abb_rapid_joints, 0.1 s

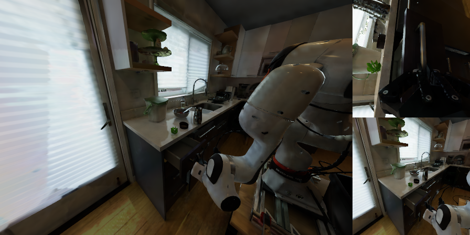R joints 80 31 -25 -140 -75 119 59, 408 179 -76, 73 -61 -32, -42 -2 -91, 15. Camera 159 659 413, 63 -69 -36, -74 -68 1
MoveAbsJ [80.5,31.0,-25.2,-140.1,-74.9,118.6,59.1], vmax, fine, tool0;
g_MoveTo 14.8;

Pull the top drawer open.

MoveAbsJ [82.4,29.4,-23.6,-142.2,-71.7,116.5,61.5], vmax, fine, tool0;
g_MoveTo 0.0;
